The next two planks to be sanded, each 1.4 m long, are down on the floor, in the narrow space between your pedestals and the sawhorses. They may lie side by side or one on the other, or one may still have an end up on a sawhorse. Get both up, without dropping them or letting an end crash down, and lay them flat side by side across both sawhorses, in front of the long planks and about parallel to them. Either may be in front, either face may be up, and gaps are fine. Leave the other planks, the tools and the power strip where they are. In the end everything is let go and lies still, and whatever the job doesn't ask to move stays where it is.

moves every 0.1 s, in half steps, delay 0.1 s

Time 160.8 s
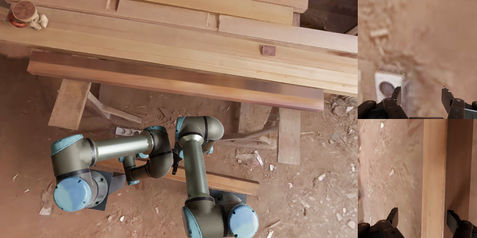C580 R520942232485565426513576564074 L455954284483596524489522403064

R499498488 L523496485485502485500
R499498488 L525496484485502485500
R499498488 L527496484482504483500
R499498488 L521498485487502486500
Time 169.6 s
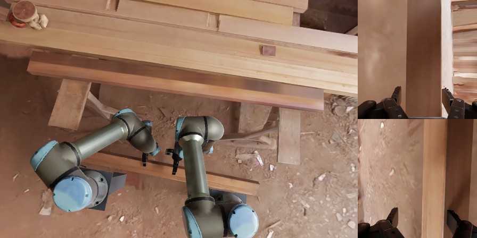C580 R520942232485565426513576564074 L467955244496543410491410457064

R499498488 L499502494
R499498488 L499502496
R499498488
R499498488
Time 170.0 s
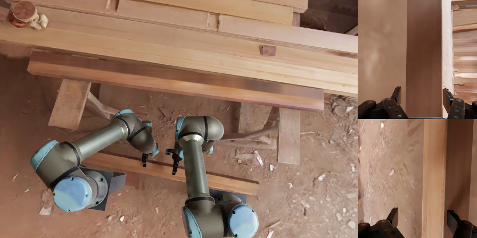C580 R520942232485565426513576564074 L467956244496543410491410457064

R499498488
R499498488
R499498488
R499498488
R499498488
R499498488
R499498488
R499498488
R499498488
R499498488
R499498488 L500500500500500500460
R499498488 L500500500500500500460
R499498488 L500500500500500500460
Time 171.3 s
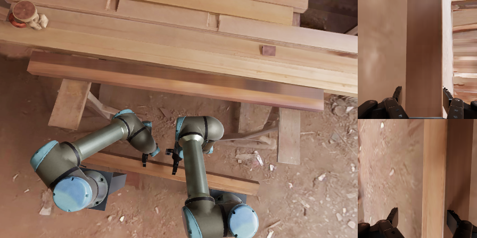C580 R520942232485565426513576564074 L467956244496543410491410457047

R499498488 L500500500500500500460
R499498488 L500500500500500500460
R499498488 L500500500500500500460
R499498488
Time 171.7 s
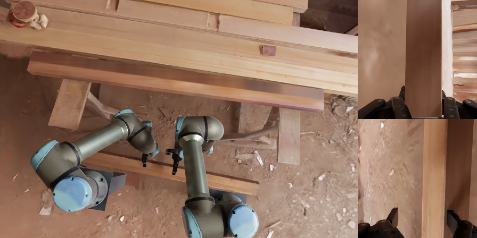C580 R520942232485565426513576564074 L467956244496543410491410457047

R499498488
R499498488
R499498488
R499498488
R499498488
R499498488
R499498488
R499498488
R499498488
R499498488
R499498488
R499498488
R499498488
R499498488
R499498488
R499498488
R500496490
R500496492
R501494494
R501494496
R502494500
R501494504
R510492510
R518492519
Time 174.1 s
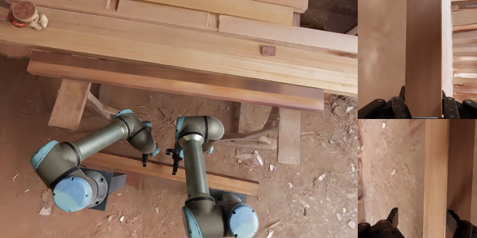C580 R520941232485564425513577563073 L467956244496543410491410457047

R527496521
R528502517496500501500
R530504514
R528508508492500502500
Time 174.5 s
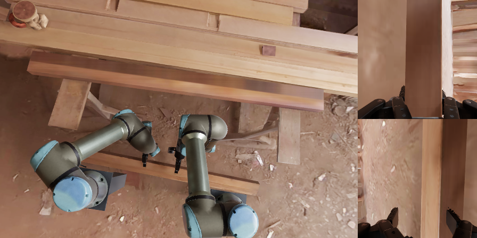C580 R525941235485563424513577562073 L467956244496543410491410457047

R529510504492500502500
R529514504490500502500
R529512502492500502500
R521508502
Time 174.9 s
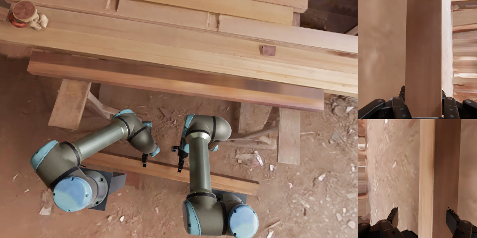C580 R531943236484559421512581558073 L467956244496543410491410457047

R521508502494500501500
R523508503494500501500
R529512504492500502500
R529512504492500502500
